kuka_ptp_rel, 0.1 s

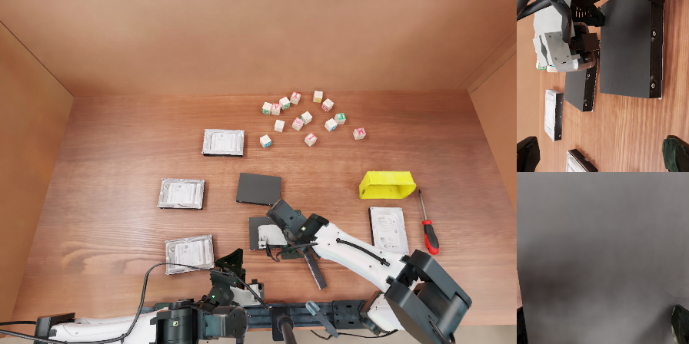R joints 46 94 50 -32 3 -48, 221 -30 31, 18 13 -98, 98 5 18, 87. L joints -86 25 15 -40 -46 33, 133 105 120, 76 -39 -52, -57 -3 -82, 71. Camera 74 56 881, 38 0 -92, -1 -100 0

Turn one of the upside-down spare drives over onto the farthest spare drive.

R: PTP_REL {A1 -0.83, A2 1.03, A3 1.86, A4 -2.14, A5 -1.32, A6 -0.72}
R: GRIP(83.4)
L: GRIP(70.2)
